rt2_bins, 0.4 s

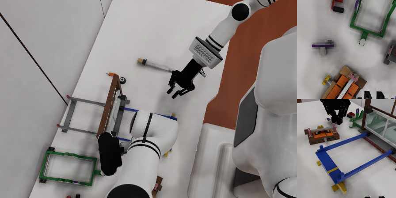R 258 -125 59, 40 65 -65, 88 -48 6, 16. L 307 126 85, 12 5 -99, 45 -89 1, 14. Camera 227 260 949, 11 -36 -93, -96 -29 0

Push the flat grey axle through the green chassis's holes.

0 136 106 130 134 140 75 188 161 153 128 122 136 167 193
